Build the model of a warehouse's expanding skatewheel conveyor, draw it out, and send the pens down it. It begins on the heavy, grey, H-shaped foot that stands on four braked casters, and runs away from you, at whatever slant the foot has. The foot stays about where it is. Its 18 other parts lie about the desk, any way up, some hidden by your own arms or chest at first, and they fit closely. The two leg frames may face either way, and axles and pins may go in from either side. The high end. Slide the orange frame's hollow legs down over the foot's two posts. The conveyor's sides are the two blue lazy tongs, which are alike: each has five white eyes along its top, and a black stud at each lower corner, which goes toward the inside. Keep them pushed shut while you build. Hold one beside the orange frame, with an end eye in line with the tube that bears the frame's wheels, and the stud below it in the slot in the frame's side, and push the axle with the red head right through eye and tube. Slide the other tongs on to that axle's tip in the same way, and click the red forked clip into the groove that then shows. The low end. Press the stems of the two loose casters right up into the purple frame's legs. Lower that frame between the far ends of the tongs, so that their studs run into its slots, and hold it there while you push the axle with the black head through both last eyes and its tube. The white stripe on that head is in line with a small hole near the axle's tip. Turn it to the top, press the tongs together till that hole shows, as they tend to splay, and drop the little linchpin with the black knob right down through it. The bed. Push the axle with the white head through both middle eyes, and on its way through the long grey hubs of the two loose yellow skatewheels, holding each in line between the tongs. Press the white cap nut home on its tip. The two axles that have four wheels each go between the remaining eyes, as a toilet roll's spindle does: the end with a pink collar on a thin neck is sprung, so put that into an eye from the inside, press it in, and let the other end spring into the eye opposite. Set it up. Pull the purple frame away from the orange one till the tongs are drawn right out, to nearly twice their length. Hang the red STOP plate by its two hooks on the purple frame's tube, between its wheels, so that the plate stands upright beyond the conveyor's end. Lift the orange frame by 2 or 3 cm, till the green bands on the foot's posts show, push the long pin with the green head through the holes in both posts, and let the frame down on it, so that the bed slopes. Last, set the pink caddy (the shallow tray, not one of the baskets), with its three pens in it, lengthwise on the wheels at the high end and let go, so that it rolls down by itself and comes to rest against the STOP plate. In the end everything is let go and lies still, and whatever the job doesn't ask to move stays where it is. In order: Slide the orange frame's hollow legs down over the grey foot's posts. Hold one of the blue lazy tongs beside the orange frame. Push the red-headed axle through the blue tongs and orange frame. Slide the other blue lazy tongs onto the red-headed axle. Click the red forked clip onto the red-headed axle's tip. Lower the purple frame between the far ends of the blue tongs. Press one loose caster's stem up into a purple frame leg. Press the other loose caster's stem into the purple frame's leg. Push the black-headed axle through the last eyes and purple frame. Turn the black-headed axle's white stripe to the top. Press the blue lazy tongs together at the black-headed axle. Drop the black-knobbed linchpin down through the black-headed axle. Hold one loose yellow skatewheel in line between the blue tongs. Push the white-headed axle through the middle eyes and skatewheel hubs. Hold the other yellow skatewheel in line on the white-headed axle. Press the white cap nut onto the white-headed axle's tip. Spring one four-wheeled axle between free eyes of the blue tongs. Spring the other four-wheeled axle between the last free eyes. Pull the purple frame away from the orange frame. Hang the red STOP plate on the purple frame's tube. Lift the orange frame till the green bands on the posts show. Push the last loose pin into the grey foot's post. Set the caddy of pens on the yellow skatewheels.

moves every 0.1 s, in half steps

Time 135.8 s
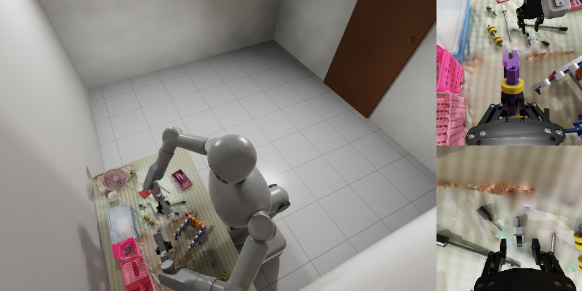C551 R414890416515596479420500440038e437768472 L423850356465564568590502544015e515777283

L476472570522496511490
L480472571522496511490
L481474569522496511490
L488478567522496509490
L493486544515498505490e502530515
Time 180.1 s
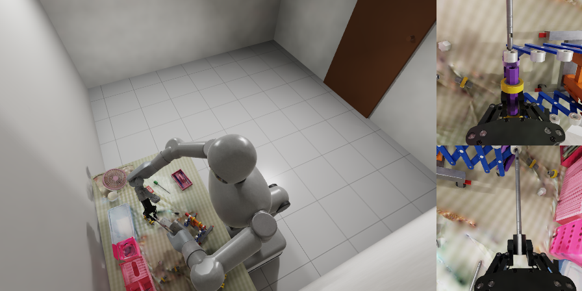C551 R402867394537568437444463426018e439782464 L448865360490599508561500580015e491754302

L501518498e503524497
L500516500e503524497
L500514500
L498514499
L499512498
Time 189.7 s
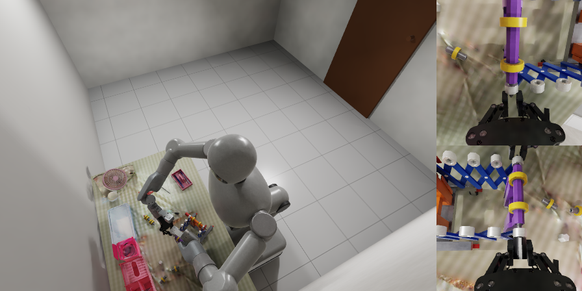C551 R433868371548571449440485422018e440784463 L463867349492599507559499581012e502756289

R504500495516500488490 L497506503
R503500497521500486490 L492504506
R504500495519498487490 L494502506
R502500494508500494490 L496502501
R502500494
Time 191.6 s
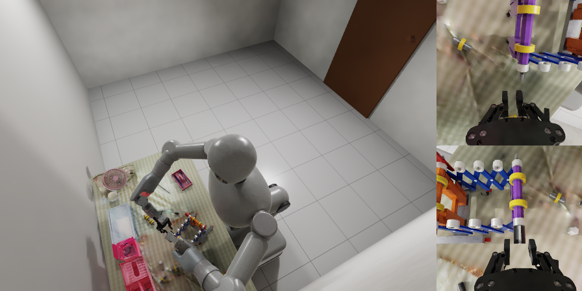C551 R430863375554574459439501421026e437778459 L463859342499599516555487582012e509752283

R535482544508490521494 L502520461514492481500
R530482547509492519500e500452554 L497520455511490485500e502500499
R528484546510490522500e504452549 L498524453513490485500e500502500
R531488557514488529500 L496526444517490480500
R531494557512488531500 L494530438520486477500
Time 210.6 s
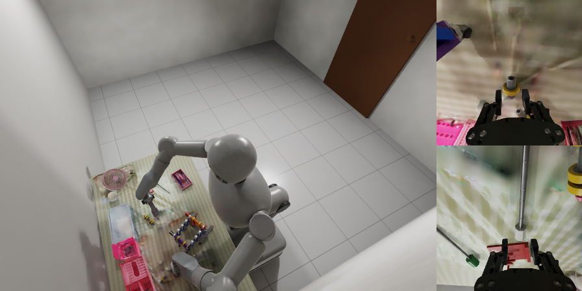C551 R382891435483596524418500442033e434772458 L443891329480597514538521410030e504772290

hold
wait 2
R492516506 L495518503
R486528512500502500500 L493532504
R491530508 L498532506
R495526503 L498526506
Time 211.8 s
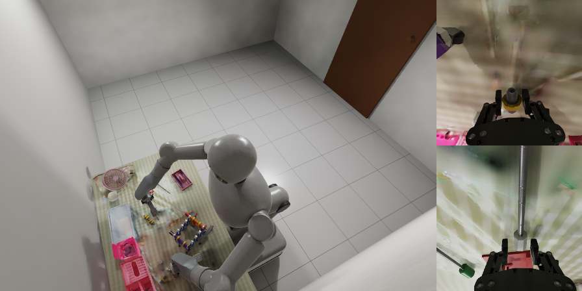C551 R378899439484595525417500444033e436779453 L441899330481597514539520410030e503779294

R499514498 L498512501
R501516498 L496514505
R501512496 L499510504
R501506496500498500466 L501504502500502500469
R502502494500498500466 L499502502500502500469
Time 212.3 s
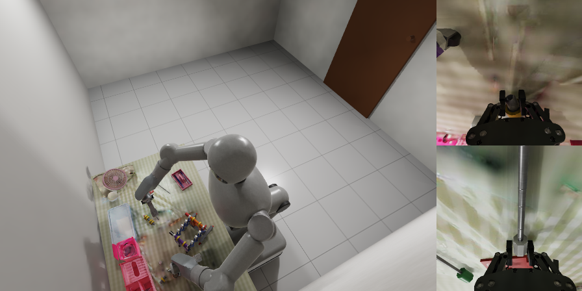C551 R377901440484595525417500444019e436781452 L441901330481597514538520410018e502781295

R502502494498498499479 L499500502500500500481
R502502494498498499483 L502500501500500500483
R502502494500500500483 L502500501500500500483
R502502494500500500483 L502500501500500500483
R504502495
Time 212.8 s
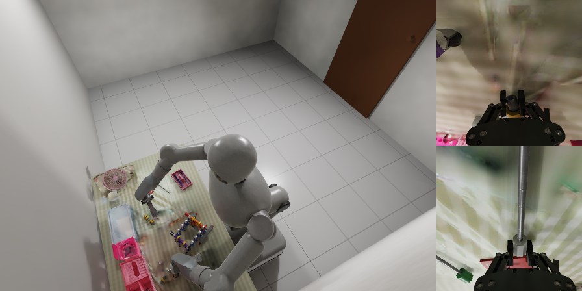C551 R377901440483595525417500444018e436781452 L441901331481597514538521410017e502781295

R503502497
R503502497
R503502497
R503502497
R503502497
R503500497
R501500496
R501500496
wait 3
R515484492500502500490 L500500500500500500516
R529468486500506500490 L500500500500500500516
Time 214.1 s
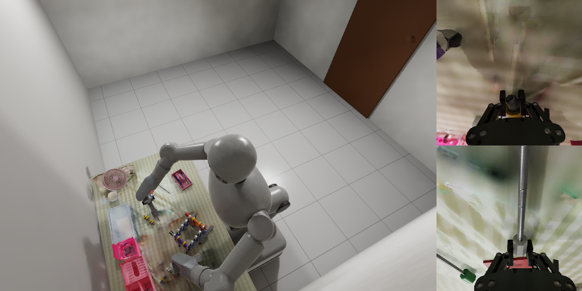C551 R380899438484596525416500445018e436780453 L441901331481597514538521410024e502781295

R544474480499512502490 L500500500500500500513
R554488475501516502490
R564496469502516501490
R542494479500512500490
R542496479500512500490 L501494498
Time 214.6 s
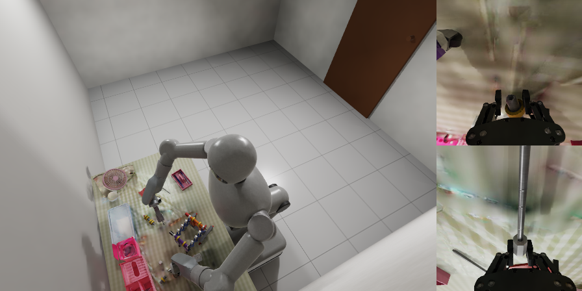C551 R394897432487595528410501456018e435777456 L441901331481597514538521410031e502780295

R551496478501516502490 L501488498
R562498467501516502490 L501484498
R546500479500510500490 L501486498
R539502481500508500490 L501486498
R536500484502512501490 L500486500
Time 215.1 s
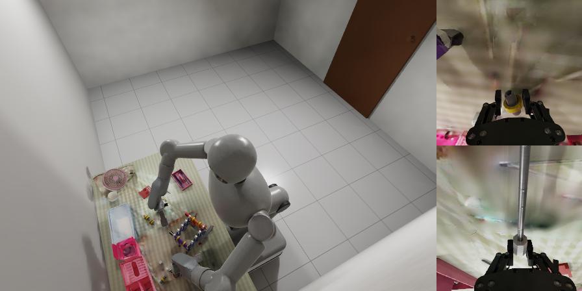C551 R406897427489595531405500467018e436778457 L442898330481597514538520410031e503778293

R539502483500510500490 L498488499
R530502484499506502490 L498490499
R524502491500506500490 L500492500
R519500493 L499492502
R512500493500504500490 L498494501
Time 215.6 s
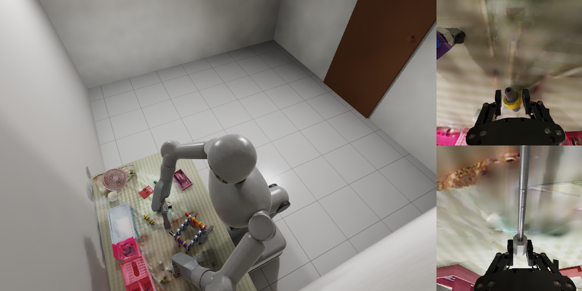C551 R413897424491595531404500473018e437780456 L442897330481597514538520410031e504777292

R506506495 L498496501
R501512498
R500514500
R500514500
R498510499
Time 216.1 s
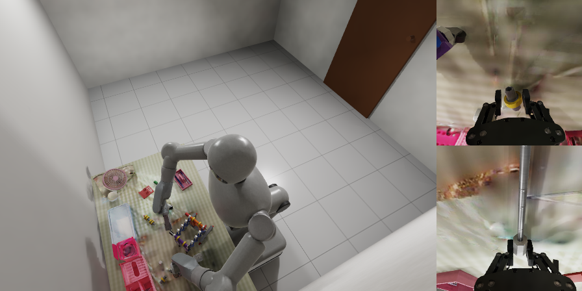C551 R414900423492595531404500473018e437782455 L442896330481597514538520410031e504777292

R498504501
hold
hold
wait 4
R498500501502500501517 L496502501500484500494
R499500502502500501517 L494506500500468500494
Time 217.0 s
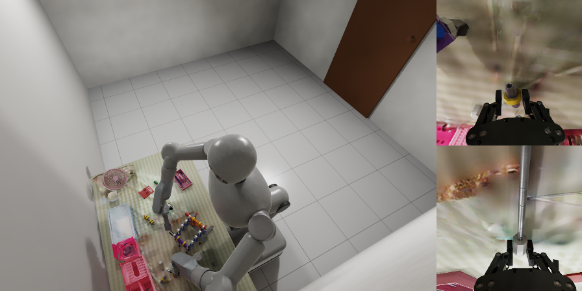C551 R413900423491595532403500474025e437782456 L441896329480597512546520413028e504778292

R501498498484500497514 L498510506500466500500
R501498496469500493500 L500512506500470500500
R501496504467502490500 L500514506502480499500
R503496505471502491500 L500518506502488499500
R503496503481502494500 L497514503500492500500
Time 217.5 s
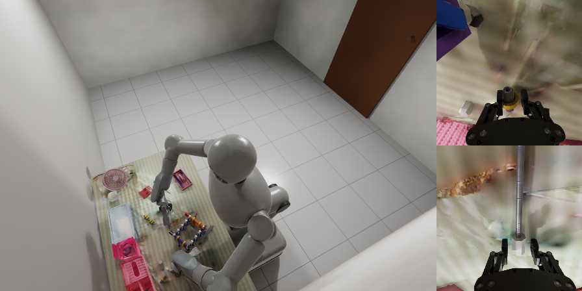C551 R413900422497600508403500474033e440780468 L440899330477597508563521425026e505781293

R503498503483502495500 L499514504
R503498497477500493500 L497514503
R501498504477500493500 L497516503
R501498502473500494500 L499510504
R501498502467502492500 L501504502
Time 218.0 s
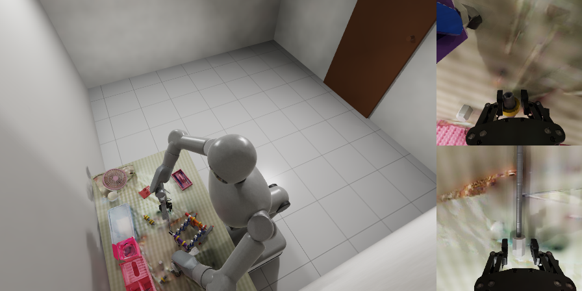C551 R414899421504599485404499473033e443778477 L439901330477597508564521426026e504783295

R500500506467502490500
R500500508467502490500
R501500504467502490500
R500502508467502490500
R502504507467502490500
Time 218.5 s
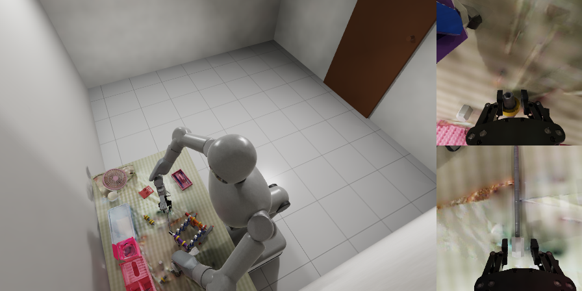C551 R414898420512588454403499474033e447780483 L439901330477597508564521426026e504783295

R502504507467502490500
R503504503467500490500
R504506501467500490500
R503508503481500494500
R505508506
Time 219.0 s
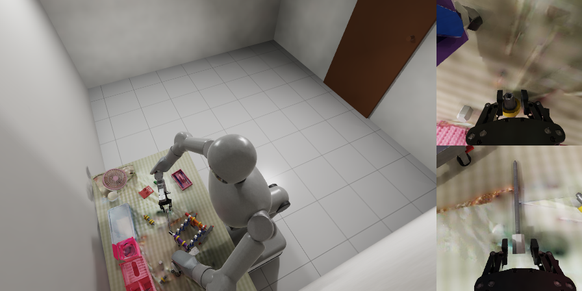C551 R414898421517573434403499475033e449788480 L439901330477597508563521425026e504783295

hold
hold
hold
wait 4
R501504496501498498500 L497502503500490500500
R502508494 L494502506498478499500
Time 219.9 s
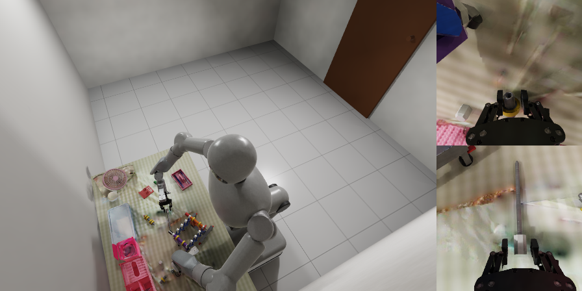C551 R414899420518573434404500474033e449788479 L439902330477597506567520429026e504784295

R500508494 L496500507500484500500
R501504498 L499500510
R501502498500498500466 L502500507502500501474
R501500498500498500466 L502500507502500501474
R499500498502500501479 L501500504502500501483
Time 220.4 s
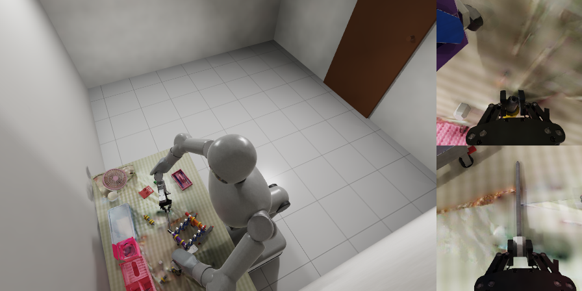C551 R415899420519573434404501473018e449789478 L439902331477597505570520431017e504785296

R498500499502500501483 L499498504500500500483
R498500501500500500483 L499498502500500500483
R498500501500500500483
hold
hold
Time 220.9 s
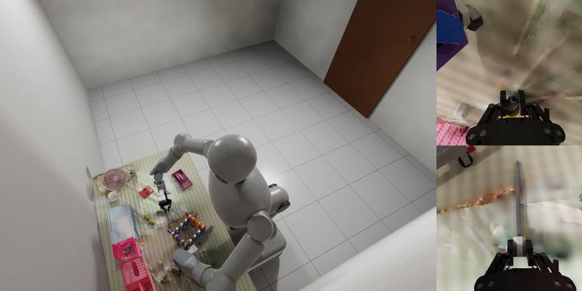C551 R414899420519573434404501473018e449788479 L439902331477597505570520431017e504784295

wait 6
R500478500 L508498494
R500454500 L519496487
R494442498496490505490 L523494478
R492446491491480508490 L527496475
R492450485489474509490 L527496475
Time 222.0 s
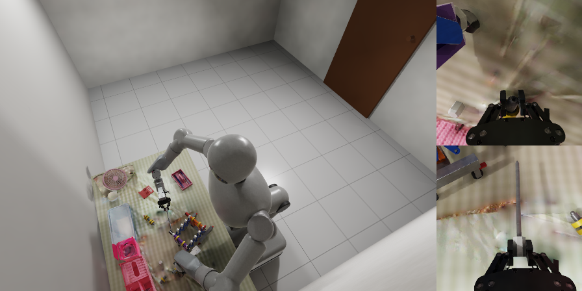C551 R415889418523571434407497464018e448783482 L444900329477597506570521431017e507782291

R492454485490470512490 L527496475
R488454484490470512490 L516472482
R487452479488470511490 L507450492
R489458482489474509490 L496434505498508499490
R490464484491476510490 L493430515496516501490
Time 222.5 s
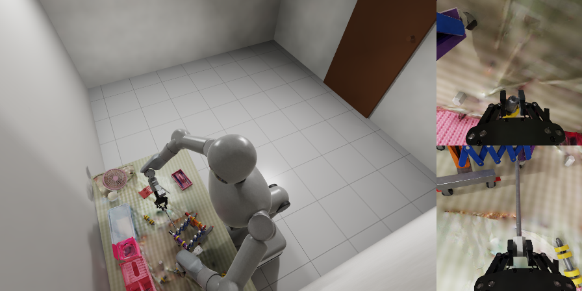C551 R414878415535568435420485441018e445781479 L447890328478597506567520429017e510776286

R491470487493480508490 L491434516496516501490
R491468487492482506490 L492438519496518501490e501472490
R491468487491480508490 L493436523495522503490e500472492
R490468484491480508490 L494436527495524503490
R492466485491478508490 L491434529496526501490
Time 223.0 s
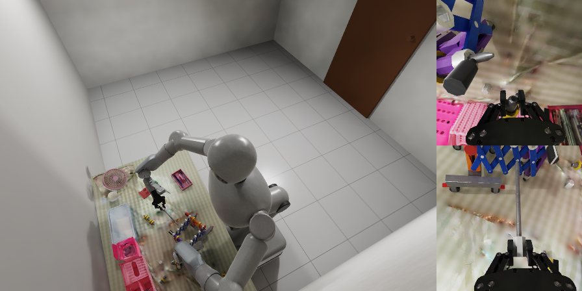C551 R413871412543566438434476429018e443779476 L446874335478597506552517416017e509768285

R490464484491478508490 L490434533494528500490
R491470487491482508490 L489448528495522503490
R493484489494492505490 L490450533495526503490
R497494497 L493446536491532501490
L492460527495522503490
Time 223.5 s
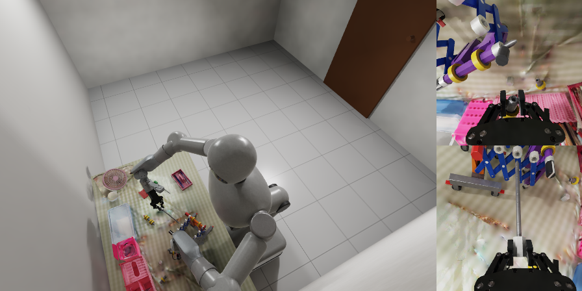C551 R412866410547565440443471423018e441779473 L444861343479598507531513406017e505759287

L491466529496522501490e486488510
L493462536492530500490
L488458546493536502490
L488462546493536502490
L488472545491536501490
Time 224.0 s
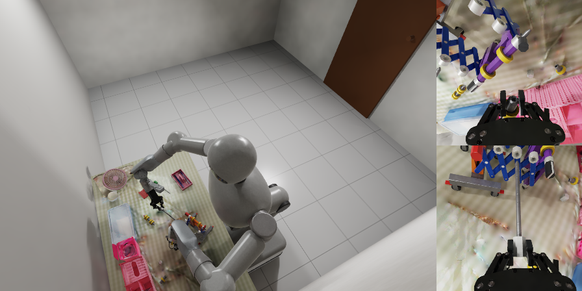C551 R412866410547565440443471424018e441779473 L443852354482598508502508400017e499755292

Re494490494 L487480544491536503490
Re494490494 L487492542493534502490
L489498534493528502490
L492502527495520503490
L494506521496516501490
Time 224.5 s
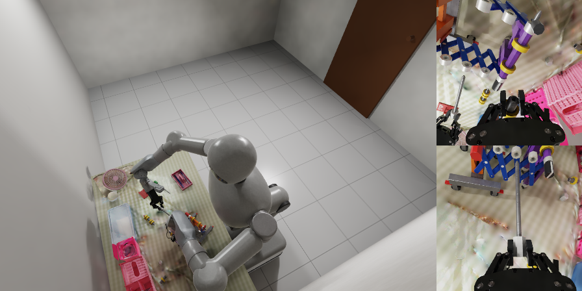C551 R412866410546565440442471424018e441777473 L441850364482598507476503403017e493753299

L493508515496514499490
L496510511496512499490e493516510
L497510510498508501490e496518507
L498510512498508499490
L496508511498510499490
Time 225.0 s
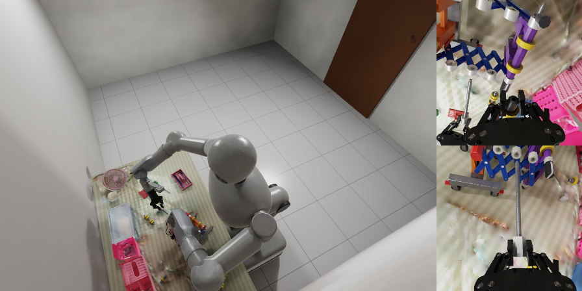C551 R412866410547565440442471424018e441777473 L440852367483598507467501406017e491755302

L495506509498508501490
L499506504
L499504498
L497504495
L497502495
L499502496
L499502496
L499502496
L499504496
L499504498
L499502498
L499502496
L499502496
L499502496
R502502499 L525512508
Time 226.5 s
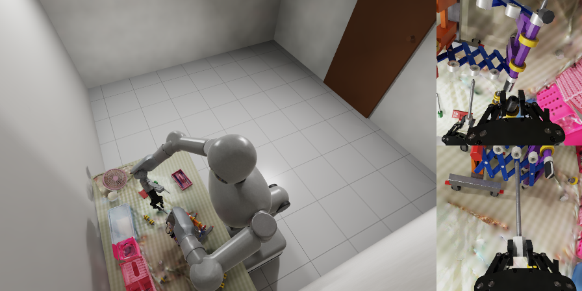C551 R412866410546565440442470424018e441777473 L441852369482598507464500407017e490756303

R507502498 L551522518498502499490
R509502499 L556522521
R508502500 L554522521
R508502500502502499490 L554524521501502498490
R506502502 L552524520e506534495
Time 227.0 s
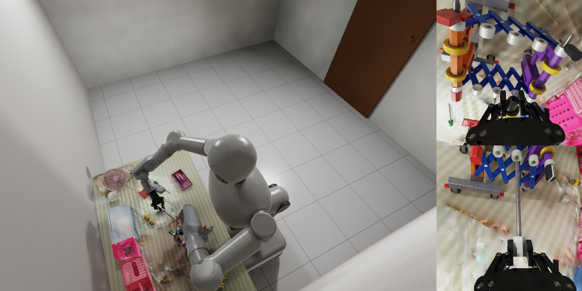C551 R414866409547565440442471424018e441777474 L454858374483598507463500407017e491759303

R506502502500502500490 L529530509e505540497
R506502500 L516534509
R508502502 L510532503
R505502504 L504528501
R503502503 L502522501
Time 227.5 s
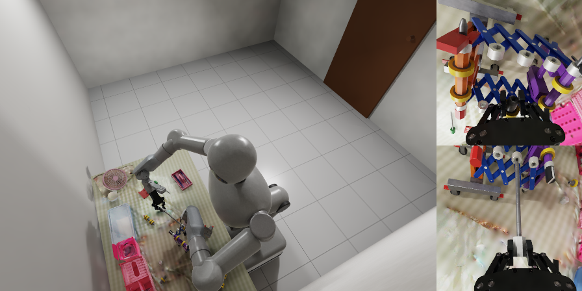C551 R415866408546565439442470424018e441776475 L457864375484598507462500407017e491766303

R501502502 L500518500
R501502502 L501516498e504524499
R501502504 L501516498e506526500
R501502504 L500516500
R501502504 L498514499
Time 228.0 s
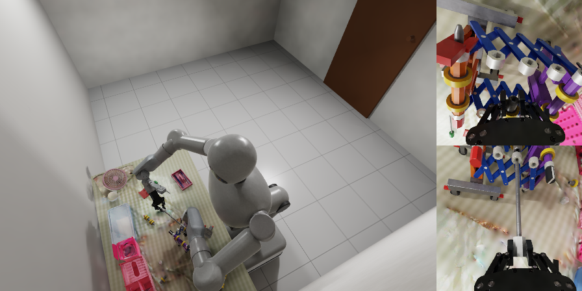C551 R415866408546565439442470424018e441776475 L457868375483598507462500407017e492770303

R501502504 L498510499
R501502504 L500506500
hold
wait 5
R502502499500502500504 L499500502495498496504
L499498504492496491500
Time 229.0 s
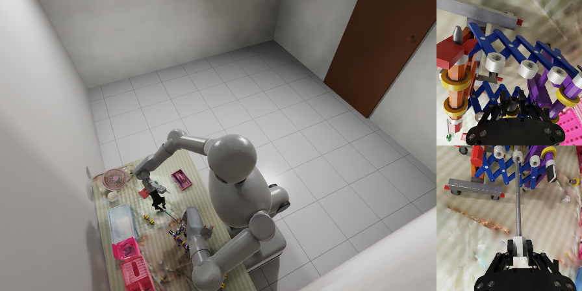C551 R415867409546565439441471425018e442776476 L457869375486599504464499407017e491771305

R506500495 L498496506495498494500
R509500492 L495496503
R512498489 L498498499
R512498489 L498498499e506512495
R514498490 L498498499e506512495
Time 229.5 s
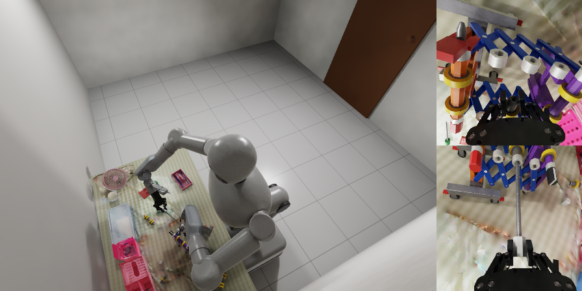C551 R418867407545565439440471425018e442776477 L457869376487599503464498407017e491771307

R514498490 L499498502
R514498490
R514498490
R517498484
R522498482
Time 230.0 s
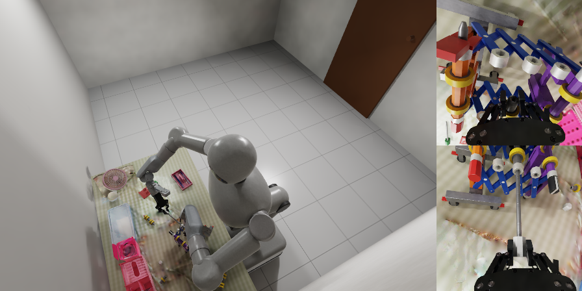C551 R422867404545565439440471425018e443775479 L457869376487599503464498407017e491772306

R519498485
R509498492e506506508
R509498492e506508506
R513500491
R514500490
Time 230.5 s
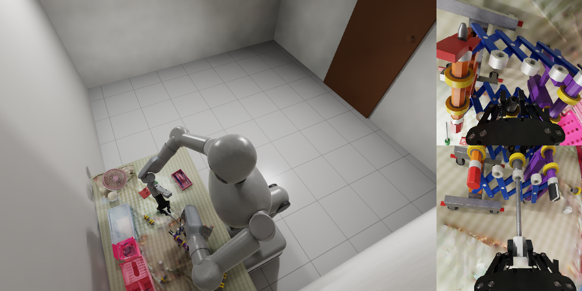C551 R424867402545566439440471425018e444776481 L457869376488599503464498407017e491772306

R517500486
R519498487
R516498488 Le505510497
R513498491 Le505510497
R510500495
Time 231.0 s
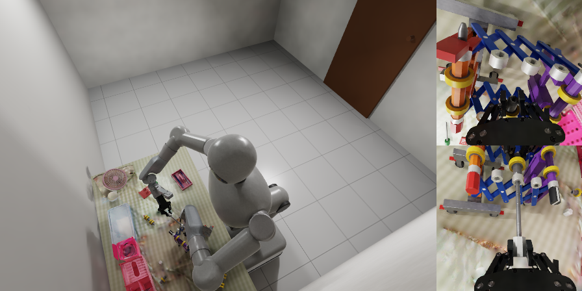C551 R425867401544566439440471425018e444775481 L457869376488599503464498407017e491773306

R508500494
R508498494
R508498494
R508500494
R508500494
R508498494
R508498494
R508500494
R508500494
R507500496
R507500496
R507498496 L498500499500500500490
R507498496 L498500501
R507500496 L498500501500500500514
R506500495 L498500501500500500512
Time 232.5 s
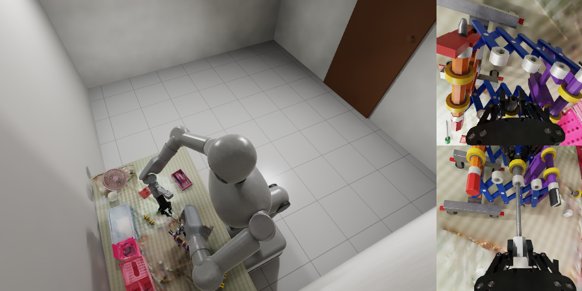C551 R426867400545565439440471425018e444776481 L456869376487599503464499407023e491773306

R506500495 L501502498500500500508
R503500497 L504504499
L506504500
L506502500
L506502500
L506504500
L506504500
L509476497
L510448495
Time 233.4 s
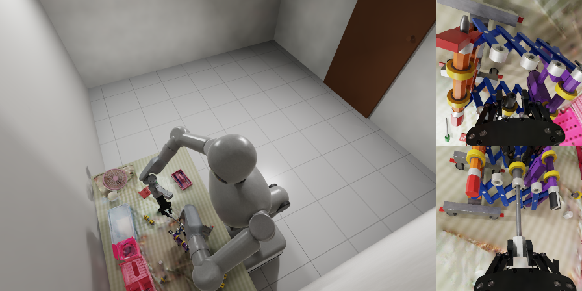C551 R426867400545565439441471425018e444776481 L456865376487599504465499406027e492771305

L482434478498496499518
L456434459498490499518
L445452448499482502512
L448470444499478504500
L459482448498476501500e504464489
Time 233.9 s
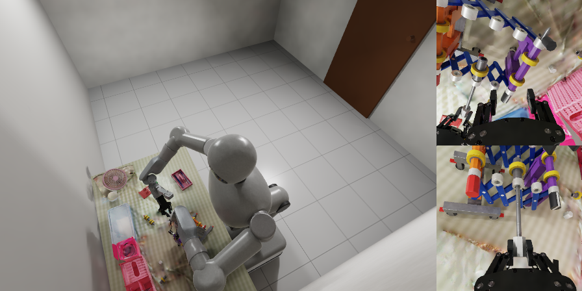C551 R426867400545565439441471425018e444776481 L446852366485599502478498403045e493763300

L461490444498472501500e503466490
L459496435497470503500
L473502450498478501500
L475508451498476499500
L471512445500468500500
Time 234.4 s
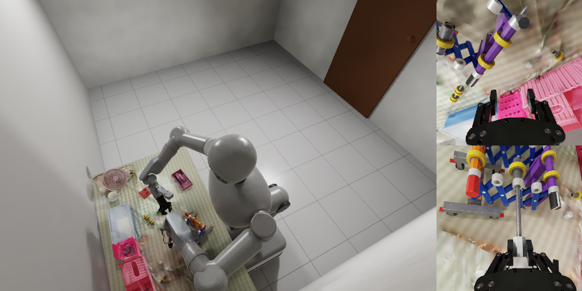C551 R426867400545565439441471425018e444776481 L435851353482598497502497400045e494759298

L480512456500478500500e501486498
L484514457498478499500e500486500
L474516442496468501500
L485516460498478501500
L489520461500480500500
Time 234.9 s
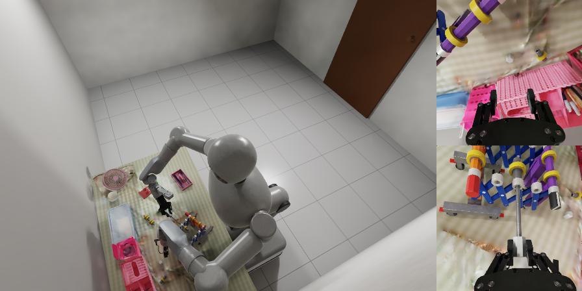C551 R426867400545565439441471425018e444776481 L428853342481598492524497403045e494759298

L480526448500470500500e499504502
L487522460498478499500e496496505
L486522462498478499500
L479526452499470502500
L488524463498478499500
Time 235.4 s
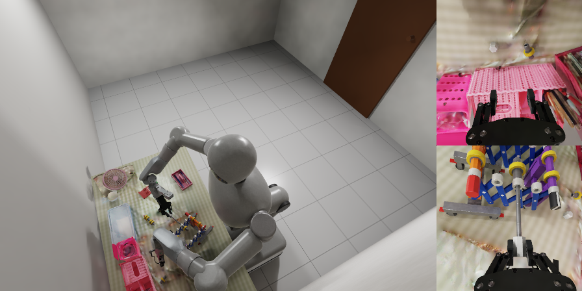C551 R426867400545565439441471425018e444776481 L422858331481597487547497412045e494761298

L493530467501478498500
L486540456500470500500
L493532467500480500500
L497540476500482500500
L494552465499472502500e493526517
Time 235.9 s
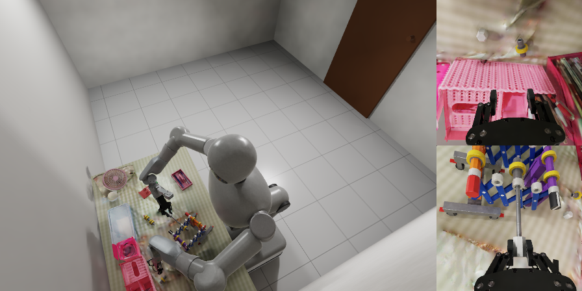C551 R426867400545565439441471425018e444776481 L418865321482597483565499424045e493766300

L501548471500478500500e493524517
L509554478499484498500
L512568481499482498500
L517574484501482498500
L514552494501490498500
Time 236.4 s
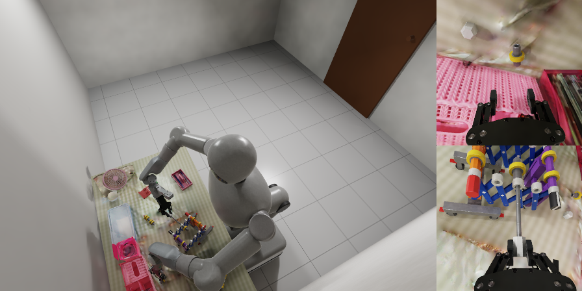C551 R426867400545565439441471425018e444776481 L418878315484597480577499436045e493774304

L517542499501494498500
L518540503
L520540504
L518534503499498498500
L516528503
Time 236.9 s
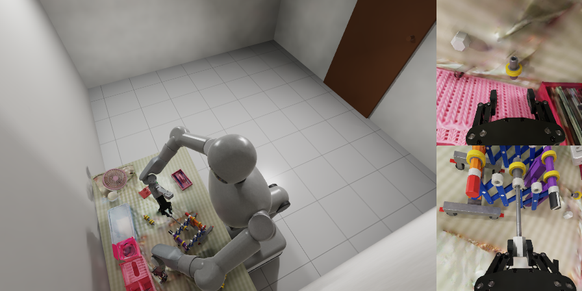C551 R426867400545565439441471425018e444776481 L420886315484596479579500439045e493778306

L513524504
L511522504e508522502
L511520504501498498500e508522502
L515522507
L513520500
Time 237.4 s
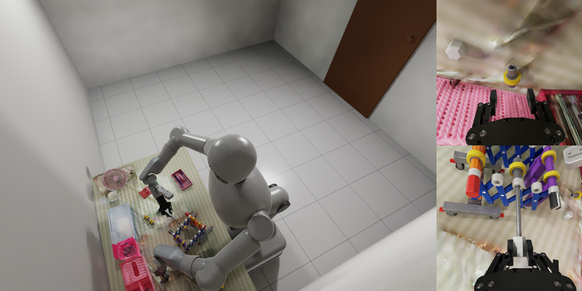C551 R426867400545565439441471425018e444776481 L422890315485596479580500440045e494782307

L510514501
L509510505
L507506504
L507506504
L505506504
L505506504
L508506502
